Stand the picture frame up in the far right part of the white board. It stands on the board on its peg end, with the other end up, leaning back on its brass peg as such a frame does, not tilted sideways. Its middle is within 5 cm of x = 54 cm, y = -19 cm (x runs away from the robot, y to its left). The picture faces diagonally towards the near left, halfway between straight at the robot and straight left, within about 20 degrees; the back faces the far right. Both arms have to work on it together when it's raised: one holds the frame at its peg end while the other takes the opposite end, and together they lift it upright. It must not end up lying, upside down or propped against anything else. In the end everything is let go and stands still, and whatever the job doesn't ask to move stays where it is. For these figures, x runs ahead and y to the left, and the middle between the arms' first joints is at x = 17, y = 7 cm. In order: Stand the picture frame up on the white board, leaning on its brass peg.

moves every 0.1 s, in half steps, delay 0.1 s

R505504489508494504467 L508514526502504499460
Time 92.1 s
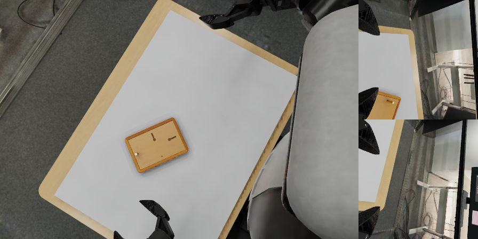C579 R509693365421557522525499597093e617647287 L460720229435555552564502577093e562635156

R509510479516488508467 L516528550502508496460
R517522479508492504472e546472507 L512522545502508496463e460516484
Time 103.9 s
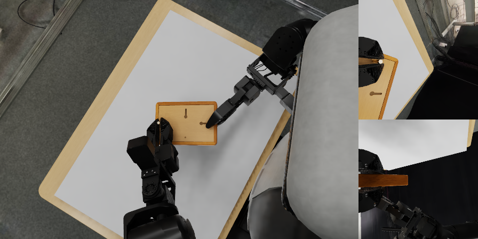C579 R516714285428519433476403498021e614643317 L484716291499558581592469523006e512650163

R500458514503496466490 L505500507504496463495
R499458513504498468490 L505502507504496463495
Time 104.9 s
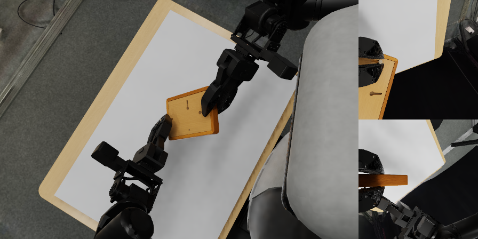C579 R514696289460560431421439491021e616635330 L489716294528544585552418525006e508654176

R486466508503496466490 L515502504502496462495
R486468508503496466490 L517500503501496463495
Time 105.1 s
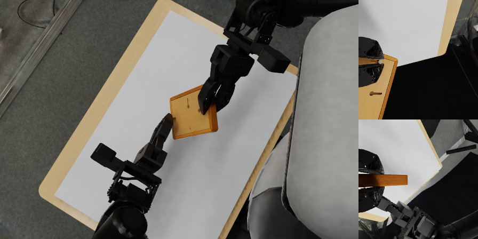C579 R514693290470566431414450490021e613635333 L491716294533539586540412525006e507654179

R484468509503496466490 L518500505501496463495
R483470507506494467490 L518498505504496463495
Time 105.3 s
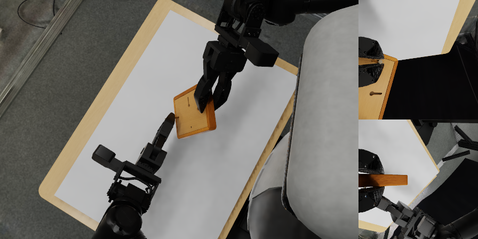C579 R512690290480569431408462489021e608636336 L493716295537534586527407525006e506654182

R483472507506494467490 L520498503504496463495
R482474505503496469490 L518498505500496466495
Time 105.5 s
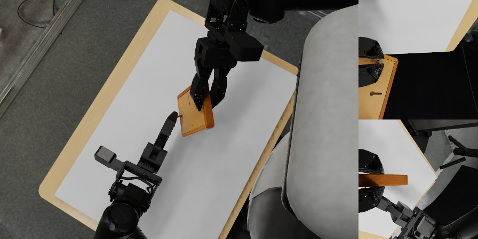C579 R511687291490573432404474486021e602637337 L496715296540528587515404524006e505654185

R486482505502498482490 L510498503499496478495
R488486504501498484490e461484532 L508498501500496483495e485496503
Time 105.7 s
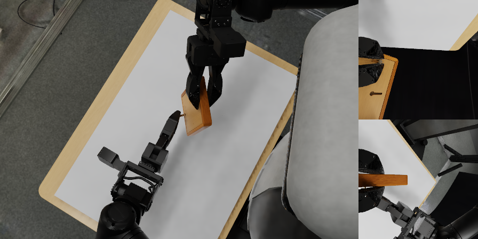C579 R510685292497574432403482485021e597637339 L497715296541524588506403524006e504654187

R490486502502498482490e458478537 L514498500501498480495e482496503
R491486504502496482490 L514500500501500480495
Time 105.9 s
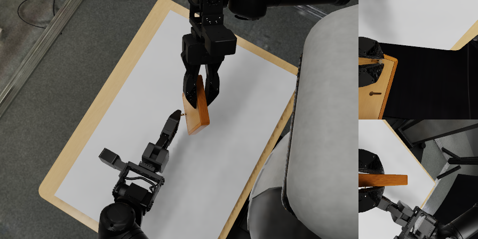C579 R509684292502574433402489485021e593636342 L498714297541521589499403523006e503654187

R492488503502496486490 L513500498500500483495
R492490503502498486490e464482525 L512500499500498483495
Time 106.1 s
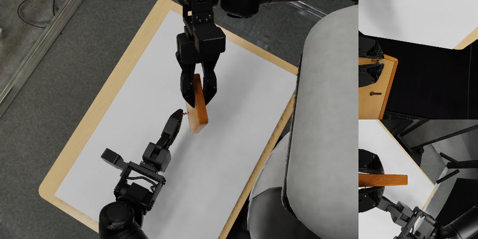C579 R508683292507574433401495484021e589635344 L499714297543518589493403523006e502654189

R491490501501498484490e460474530 L514500500500498483495
R493490505501498487490 L511500502500498486495
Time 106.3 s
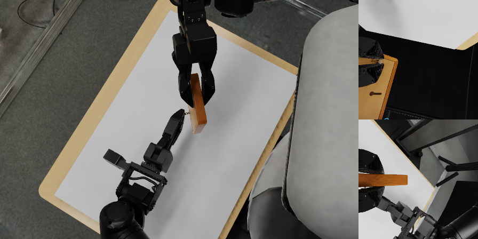C579 R508682292512574433401501483021e585633346 L500713297543515589487403522006e501654190

R495494503 L506502498500500493495
R497498500 L502504496e489496495
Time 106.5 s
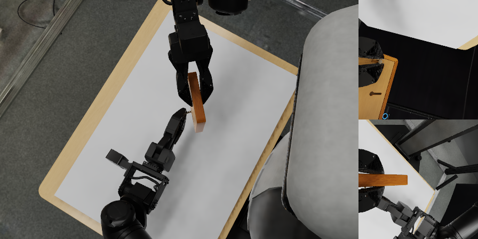C579 R507681293514573434402504483021e583632347 L501713298543513589484404522006e501654191

L502504496e491498494
L504504495
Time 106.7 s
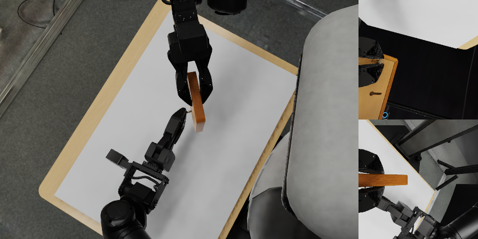C579 R507681293514573434402504483021e583632347 L501713298543513589484404521006e500654190

L504504495
L502504496
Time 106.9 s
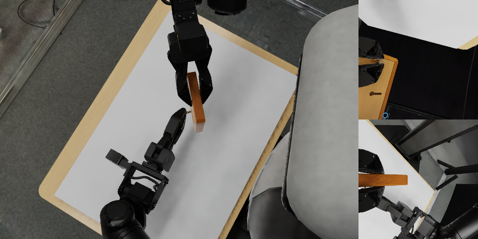C579 R507681292514573434402504483021e583633347 L501713297543513589484404522006e500654190

L503504498
L503504498
L500504497
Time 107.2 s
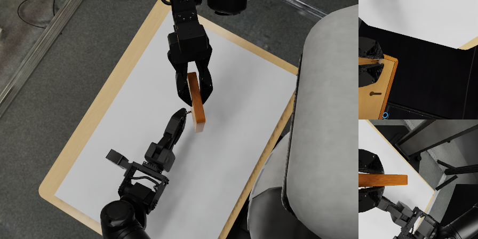C579 R507681292515573434402504483021e583633347 L501713297543513589484404522006e500654190

L500504497
hold
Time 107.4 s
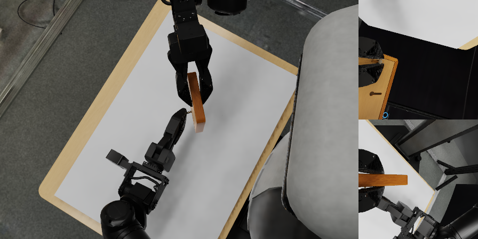C579 R507682292515573434402504483021e583633347 L501713297543513589484404522006e500654190

hold
L502502499497500500530
L502502499497500500530
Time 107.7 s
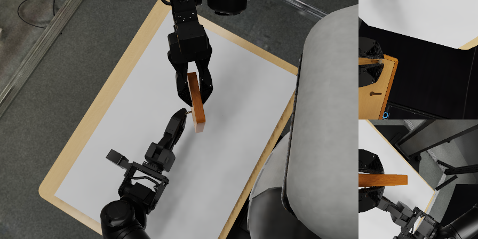C579 R507682292514573434402504483021e583633347 L501713297543514589484404523010e500654190

L502500499500500500525
L495494503503498500510
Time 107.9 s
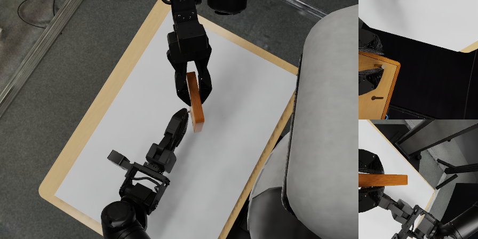C579 R507681292513573433401503483021e583632347 L502714297544514589484404523032e500654190

L493494505
L495496503
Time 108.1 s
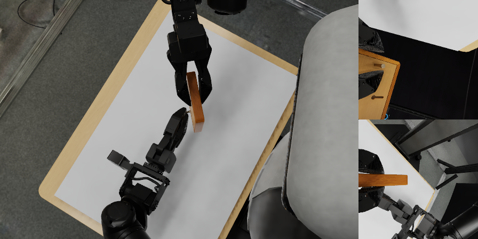C579 R507681292514573434401503483021e583632347 L501714297543514589484404523034e500654190

L498498501
hold
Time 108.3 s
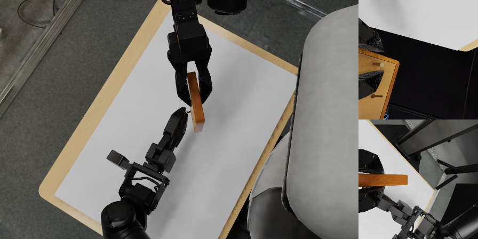C579 R507681292514573434402503483021e583632347 L501714297543514589484404523035e500654190

L490490482500500500526
L479484463500500500526
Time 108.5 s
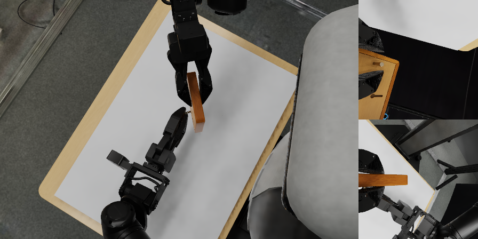C579 R507681292514573434402503483021e583633347 L501713296543513589484404522040e500653189

R497508527498510497490e508474521 L470482443500500500520
R494516551497520495490e516466530 L471480437500500500508
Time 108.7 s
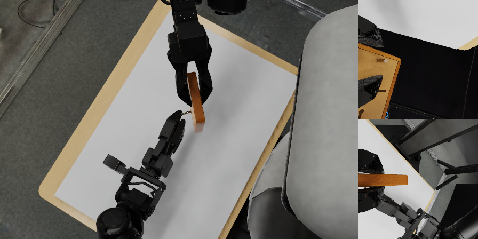C579 R507681293513572432401503485021e584631348 L498711291544513589484404522058e500653185

R496516549501516494490 L480488458
R497516544499518496490 L482490461
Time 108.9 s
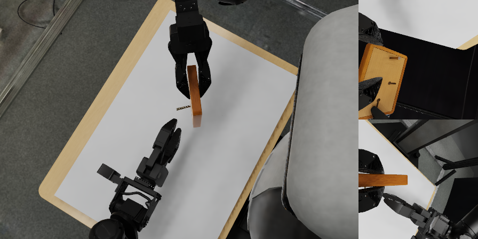C579 R506684299510572431401506492021e585628350 L495709286543514589484404523060e499652181

R491518557497524495490 L481482455e483486458
R496522564497524492490 L478486454e482484457
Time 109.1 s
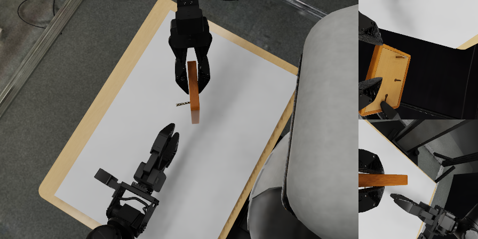C579 R505685304505571430400507499021e587627351 L493707282543512589483404521060e498651178

R495522559497526492490e514480512 L485494462
R493526563495530493490e515480511 L489490466
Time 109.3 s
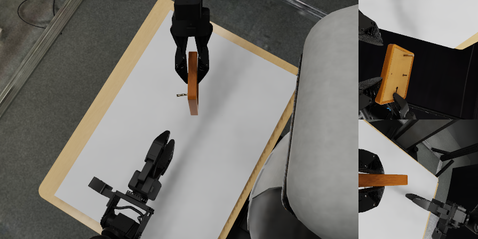C579 R504687309501569428401509508021e588626352 L491706278543513589484404522060e496650174

R498522553498522494490 L490492472
R497522551497524492490 L495496486
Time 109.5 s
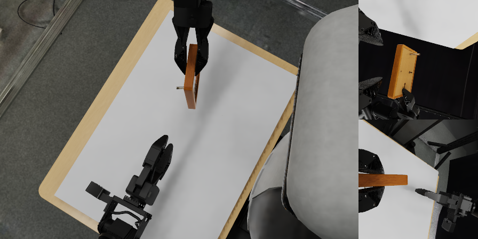C579 R504689315496569428402512516021e590625353 L490705275543514589484404523060e496649173

R493526559494530492490
R497522548497522492490 Le489492491
